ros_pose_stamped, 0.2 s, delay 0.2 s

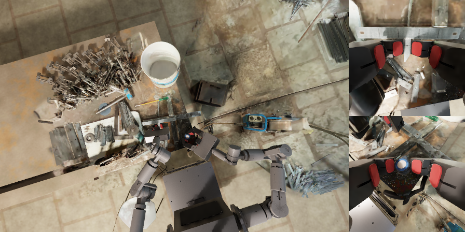R 522 -88 53, 50 41 -76, 63 -78 -1, 19. L 666 115 9, 35 -7 -93, -20 -98 0, 2. Camera 576 4 1420, 9 -3 -100, -30 -96 0
right_pose: {position: {x: 0.5221, y: -0.0879, z: 0.0530}, orientation: {x: -0.886, y: -0.312, z: -0.322, w: 0.118}}
right_gripper: {position: 0.0188}
left_pose: {position: {x: 0.6662, y: 0.1155, z: 0.0089}, orientation: {x: 0.978, y: -0.099, z: 0.180, w: 0.020}}
left_gripper: {position: 0.0025}

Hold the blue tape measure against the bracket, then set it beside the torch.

right_pose: {position: {x: 0.5085, y: -0.0889, z: 0.0362}, orientation: {x: -0.892, y: -0.298, z: -0.323, w: 0.112}}
right_gripper: {position: 0.0091}
left_pose: {position: {x: 0.6681, y: 0.1145, z: 0.0016}, orientation: {x: 0.979, y: -0.095, z: 0.180, w: 0.019}}
left_gripper: {position: 0.0000}
